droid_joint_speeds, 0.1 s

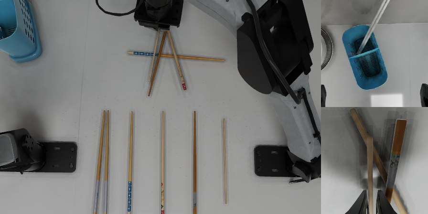R joints 46 138 118 -71 0 54, 325 19 24, -1 -1 -100, -15 -99 1, 12. L joints 12 78 98 -84 6 12, 278 352 294, 45 -2 -89, -2 -100 1, 98. Camera -2 6 712, 18 1 -98, 2 -100 -1

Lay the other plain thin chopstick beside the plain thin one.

[0.00, 0.01, 0.00, 0.01, 0.00, 0.00, 0.88, 0.00, 0.00, 0.00, 0.00, 0.00, 0.00, 0.00]
